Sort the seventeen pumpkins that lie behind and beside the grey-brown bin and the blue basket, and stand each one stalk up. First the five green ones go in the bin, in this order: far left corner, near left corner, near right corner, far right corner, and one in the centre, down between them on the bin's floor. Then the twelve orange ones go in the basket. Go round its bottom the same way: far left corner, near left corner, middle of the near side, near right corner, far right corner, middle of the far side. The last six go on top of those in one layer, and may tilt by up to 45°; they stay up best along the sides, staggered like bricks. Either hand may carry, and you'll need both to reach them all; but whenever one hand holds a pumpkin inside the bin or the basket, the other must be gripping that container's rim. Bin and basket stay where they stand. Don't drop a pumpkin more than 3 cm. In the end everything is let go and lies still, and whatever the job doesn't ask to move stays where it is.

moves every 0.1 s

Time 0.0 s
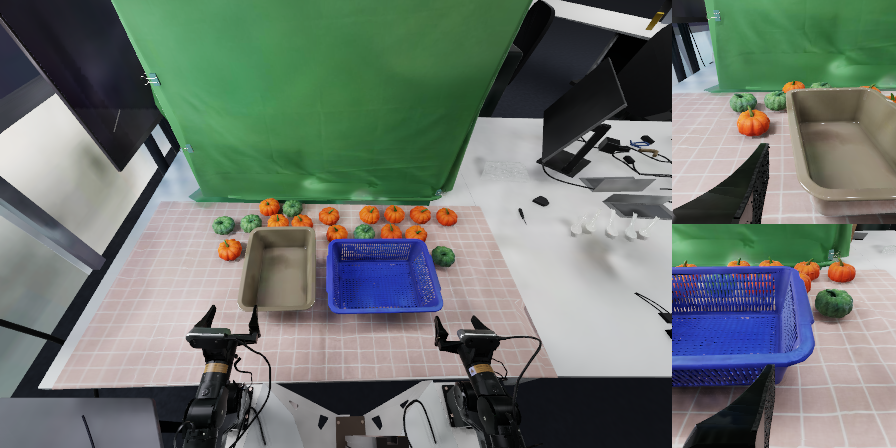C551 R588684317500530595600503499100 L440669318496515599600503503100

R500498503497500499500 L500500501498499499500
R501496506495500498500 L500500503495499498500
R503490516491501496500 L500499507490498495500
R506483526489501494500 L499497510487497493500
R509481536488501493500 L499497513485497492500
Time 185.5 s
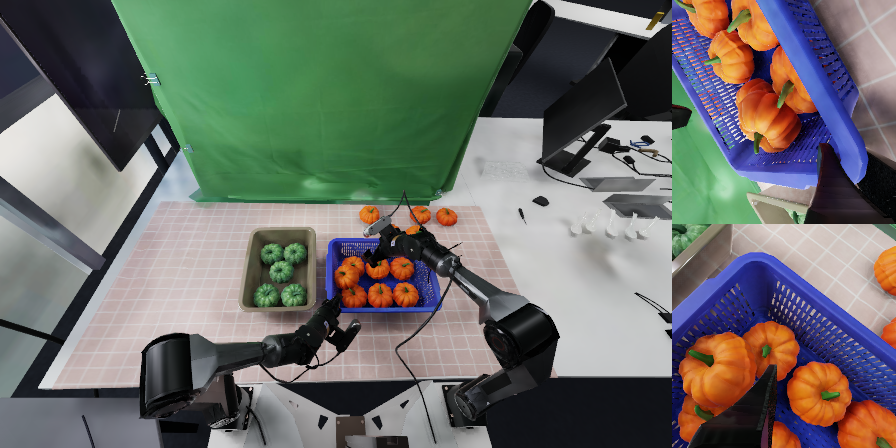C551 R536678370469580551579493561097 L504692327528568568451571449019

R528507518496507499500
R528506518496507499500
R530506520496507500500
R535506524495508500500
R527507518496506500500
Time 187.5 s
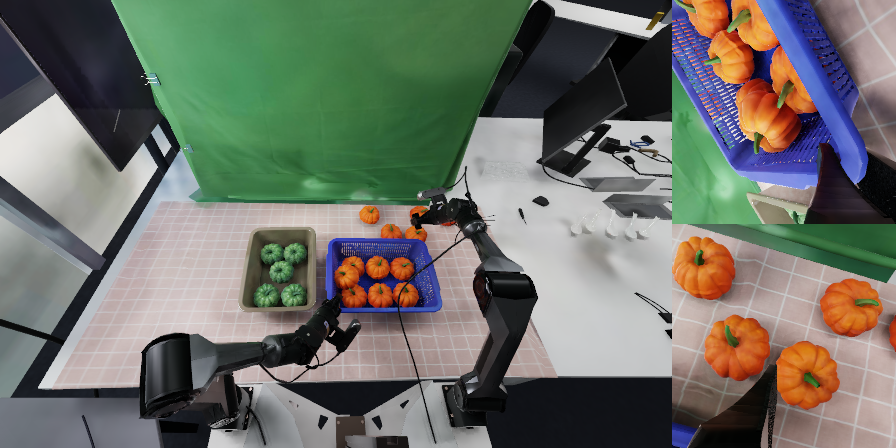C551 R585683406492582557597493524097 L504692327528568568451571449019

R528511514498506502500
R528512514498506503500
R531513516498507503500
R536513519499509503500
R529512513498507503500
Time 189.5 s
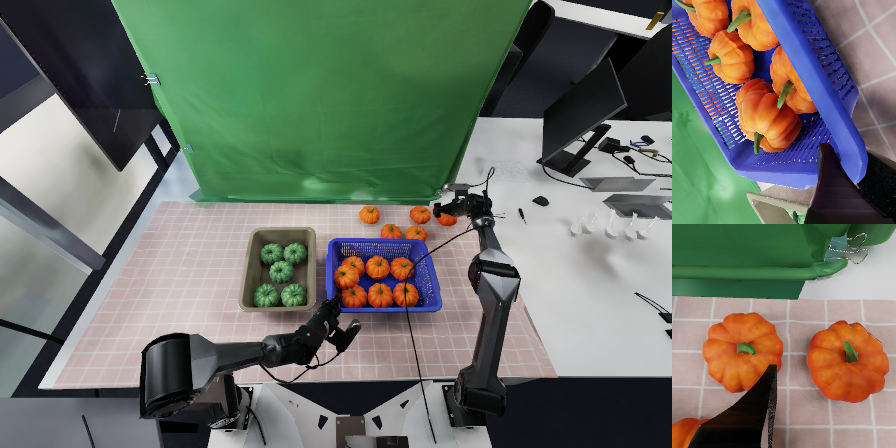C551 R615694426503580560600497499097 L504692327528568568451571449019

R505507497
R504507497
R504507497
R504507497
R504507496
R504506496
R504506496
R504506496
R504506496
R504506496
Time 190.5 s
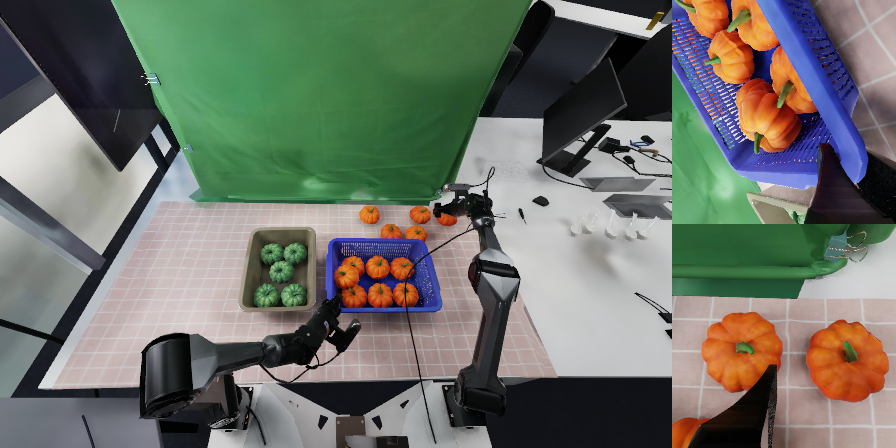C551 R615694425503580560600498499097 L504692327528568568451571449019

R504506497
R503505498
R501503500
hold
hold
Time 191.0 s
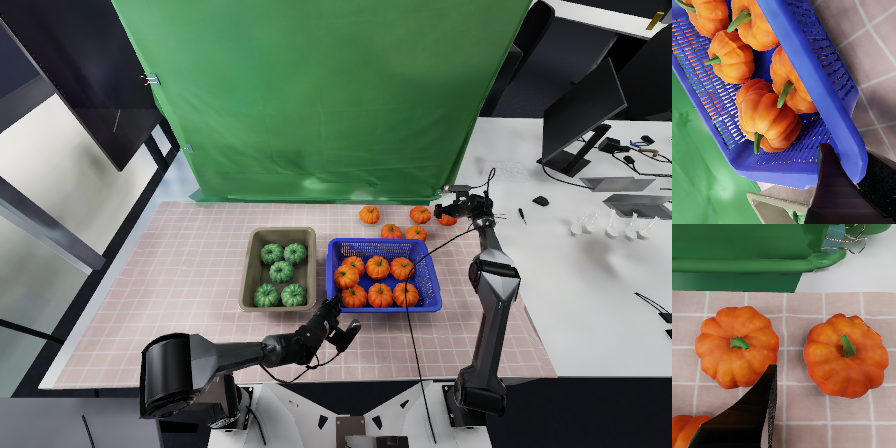C551 R616696425503581559600498498097 L504692327528568568451571449019

hold
hold
R504501504501501501500
R508502507
R512508510501502502500
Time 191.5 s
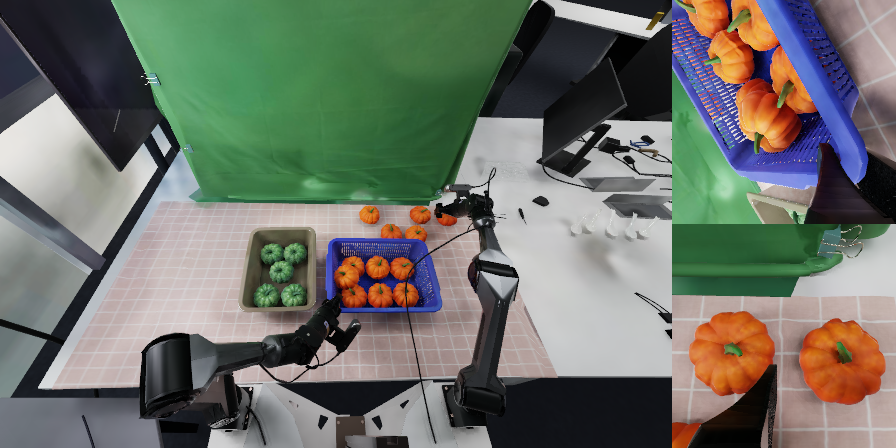C551 R618696426503580559600498498097 L504692327528568568451571449019

R513514512501503503500
R509521509500503503500
R503525507499502502500
R499523505
R498519505
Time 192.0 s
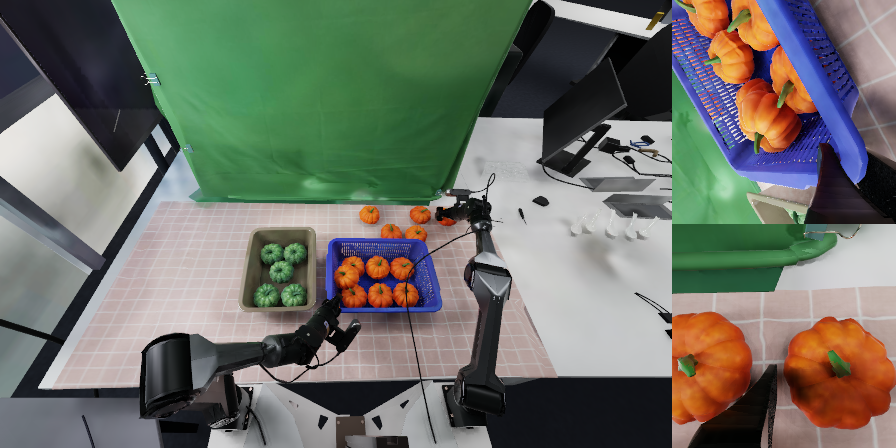C551 R621705429504582558600500495097 L504692327528568568451571449019

R497513505
R497507506
R497503505502499501495
R497502504502499501495
R496500504502499501490
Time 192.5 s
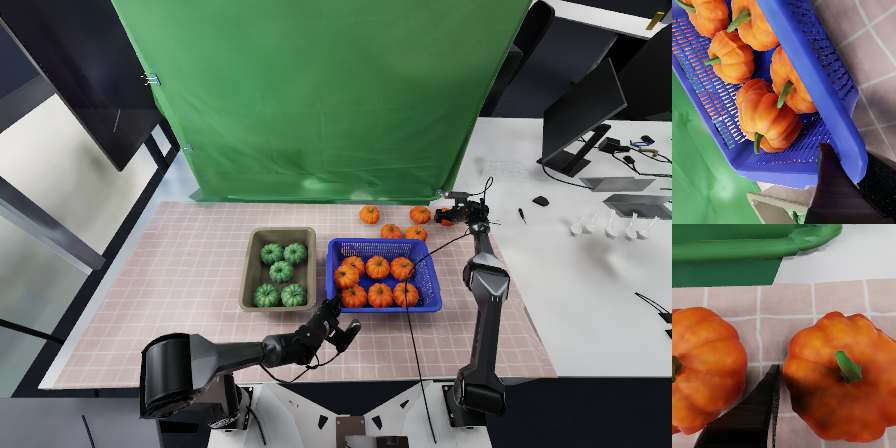C551 R621709429503582557600500494091 L504692327528568568451571449018

R497499504502499500490
R497498503502499500490
R497498503502499500490
R497498504502499500490
R497498503502499500490
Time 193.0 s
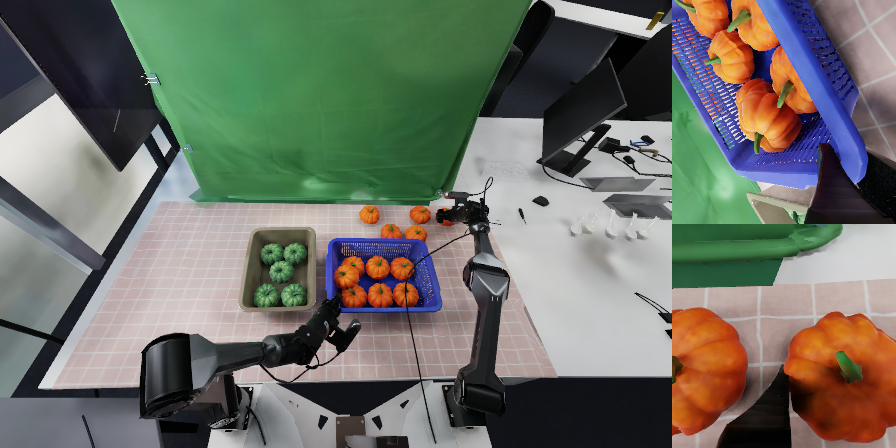C551 R621709429503582557600500494079 L504692327528568568451571449018

R497498503502499500490
R497498503502499500490
R497498503502499500495
R497498503502499500495
R497491501502501500495
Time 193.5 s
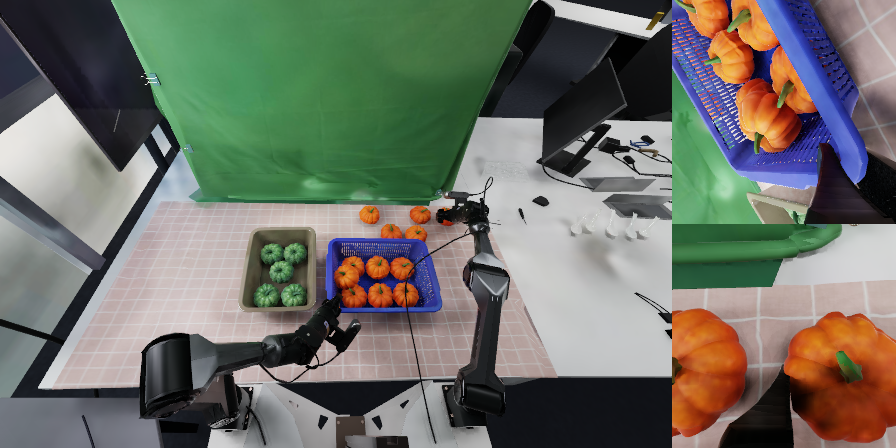C551 R621709430503582558600500494078 L504692327528568568451571449018

R497484499501502500505
R495471494501505500500
R492459489501508499500
R481451478499511499500
R472449469497514499500
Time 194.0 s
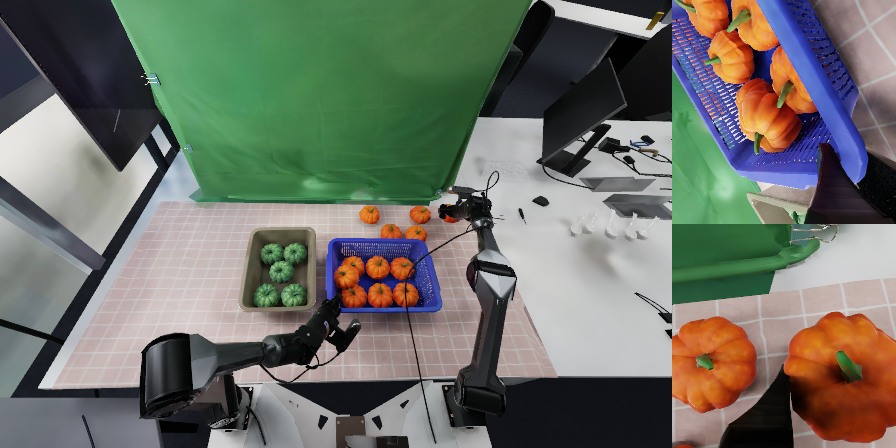C551 R620697424510582556598500483078 L504692327528568568451571449018

R469460465497514500500
R467471466497512500500
R468480468497511500500
R479487478498508499500
R479488477498507499500
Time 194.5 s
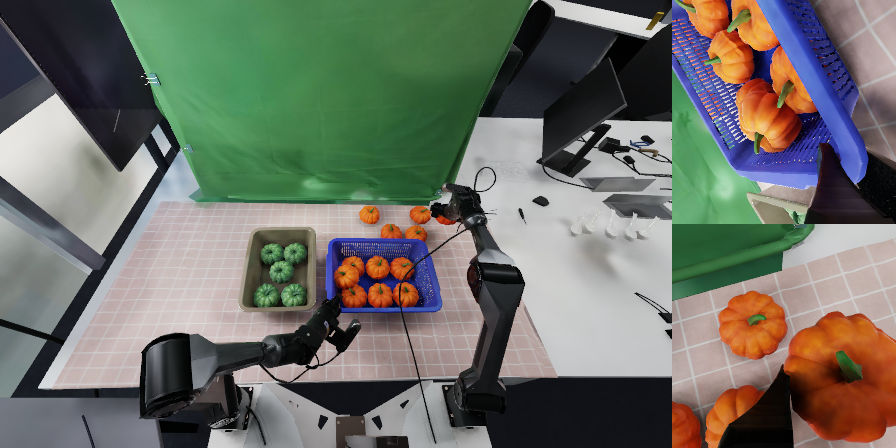C551 R608687412520585549594498467078 L504692327528568568451571449018

R477487472499508499500
R472486467499509500500
R478488476500507500500
R478489475500507499500
R477490471499508499500
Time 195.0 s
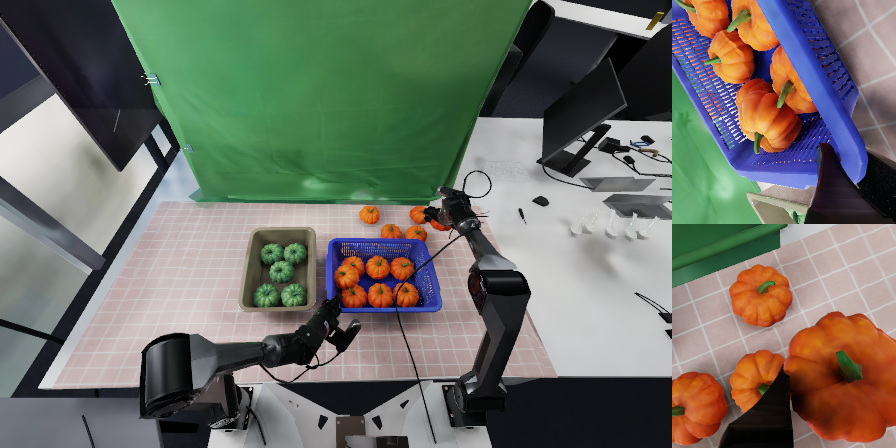C551 R600683401526585545590496456078 L504692327528568568451571449018

R474490465499509499500
R479491474500506499500
R479493473501506499500
R478495470501508499500
R475495464501509499500
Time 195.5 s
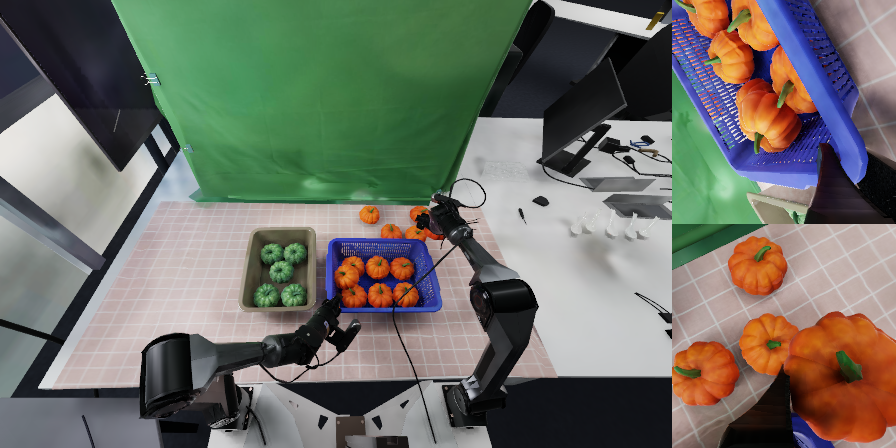C551 R591680389532585542584495446078 L504692327528568568451571449018

R480495473501507499500
R480497472501507499500
R480499468501508498500
R477500463501509498500
R482499471501506498500
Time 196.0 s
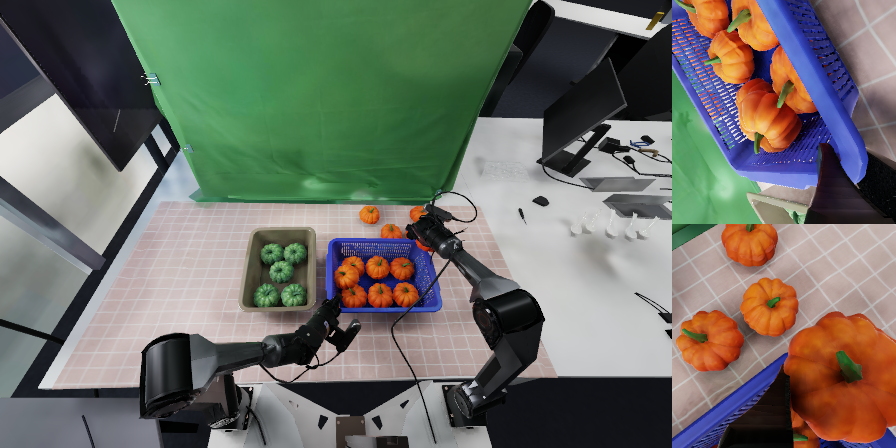C551 R581680377537584540578496437078 L504692327528568568451571449018

R483501472501506499500
R484503471501506499500
R484504470501507499500
R485504474501506499500
R490503480501504499500
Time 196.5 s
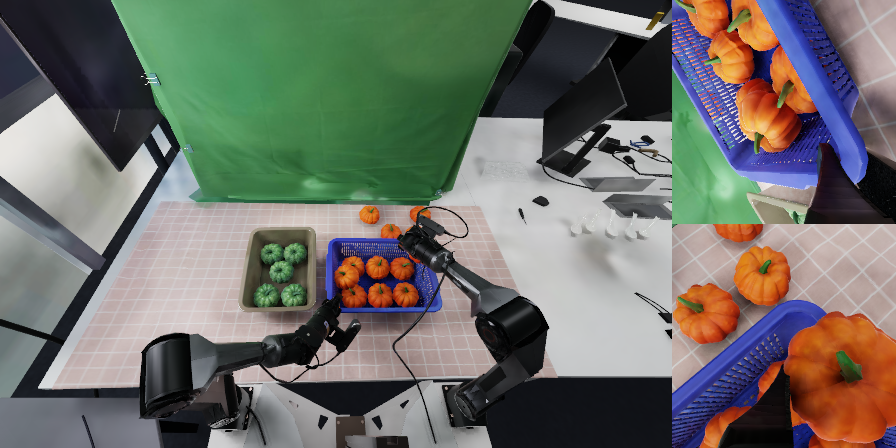C551 R574681367540583538572497431078 L504692327528568568451571449018

R493503483501503498500
R495503485501503498500
R496503487
R497503488
R497503489500502499500
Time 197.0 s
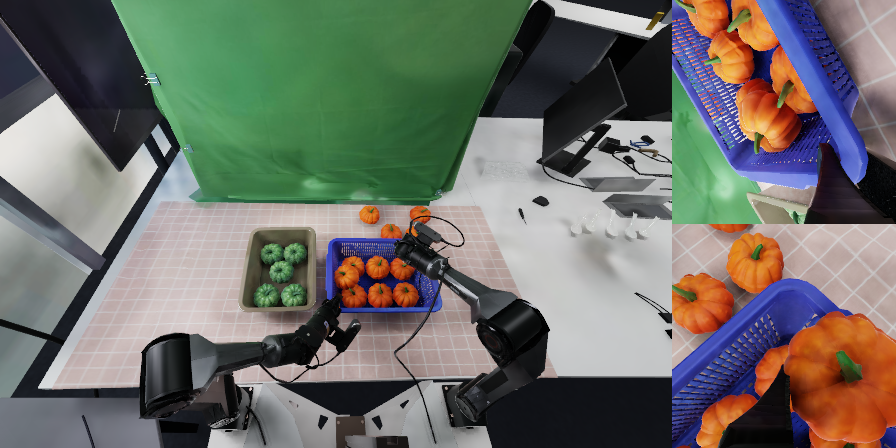C551 R572683363542582538569497428078 L504692327528568568451571449018

R497503490
R497502490500502498500
R498502491
R500501492
R501500494
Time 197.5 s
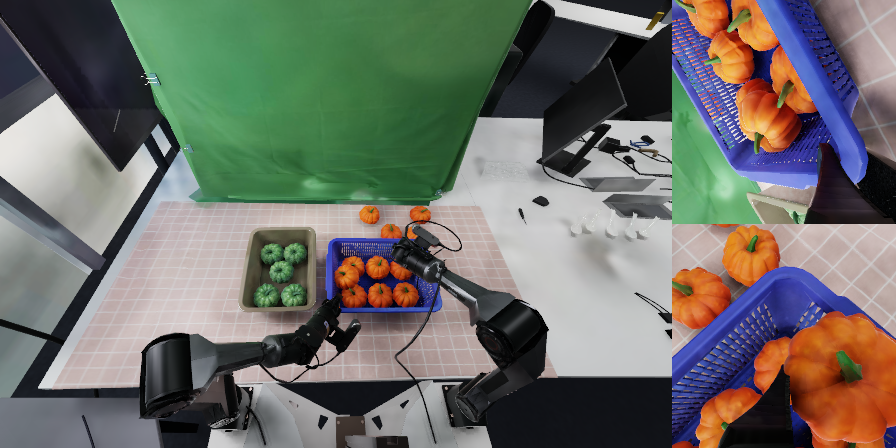C551 R570684361543582537568498426078 L504692327528568568451571449018

R502500495
R502499496
R502499496
R502499496
R502499496
R502499496
R501499497
R500499498
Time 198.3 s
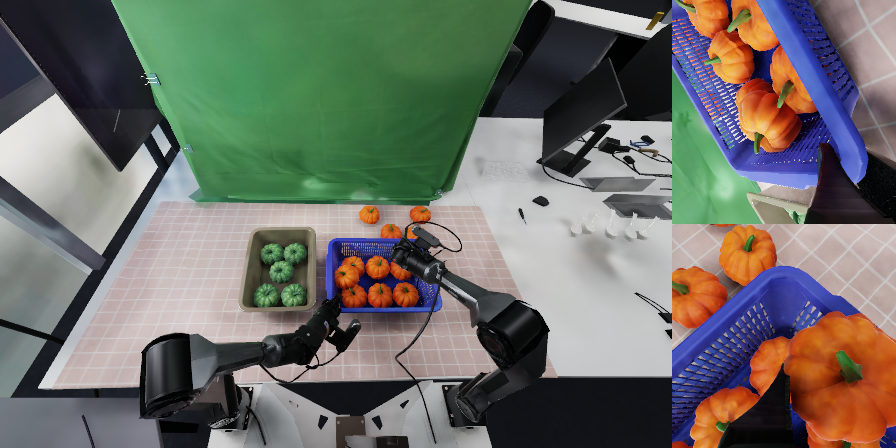C551 R571684360544582537568497426078 L504692327528568568451571449018

hold
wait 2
R498501495501501500500
R495501491502503501500
R493507488502506501500
R491512486502508501500
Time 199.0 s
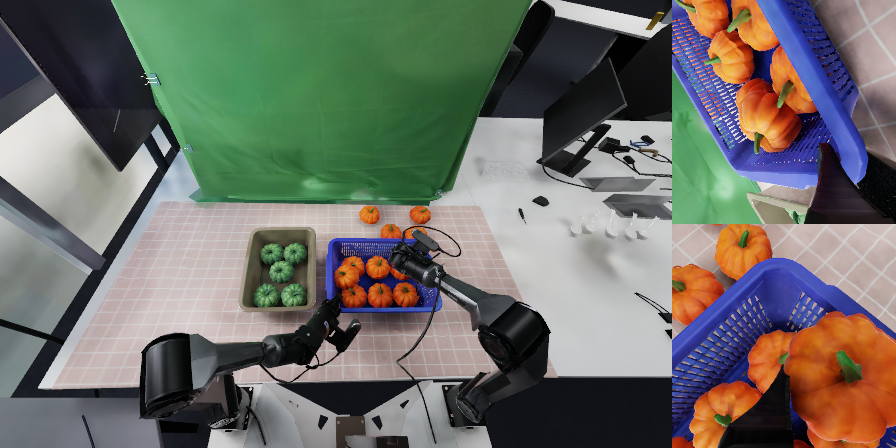C551 R570684357545581537566498425078 L504692327528568568451571449018

R494520490502507501500
R497526495501505500500
R499528499
R498526502
R497521503
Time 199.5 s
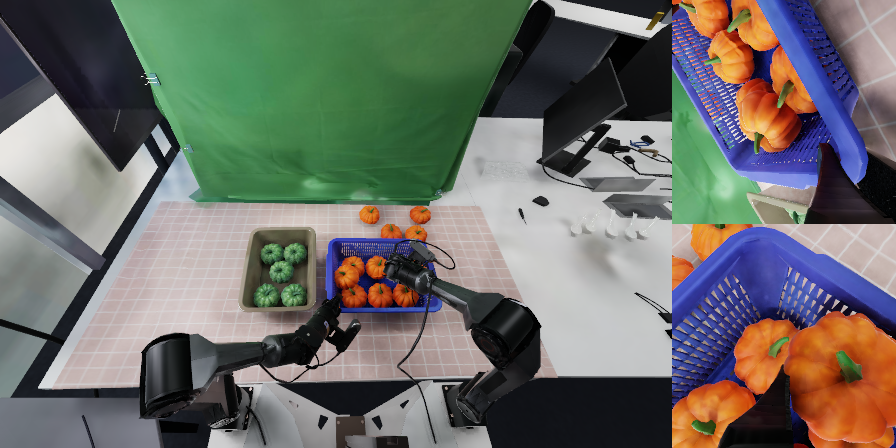C551 R569692354548580535560499420078 L504692327528568568451571449018

R497516503
R497511502500499501514
R497508502500499501511
R497507502500499501505
R497506502
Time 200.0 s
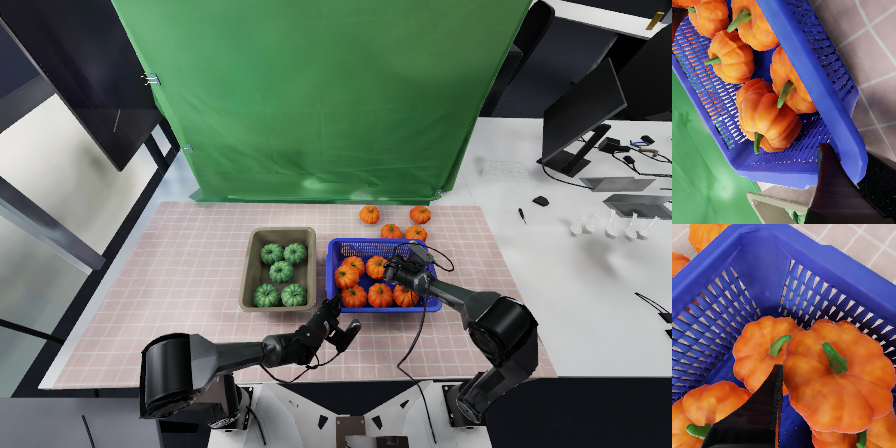C551 R569694354548580536560500420088 L504692327528568568451571449018

R497506501
R497506501
R497498501499498501500
R497489502498496501500
R497475505496491501500
R498463508495488502500
R498465518493484502500
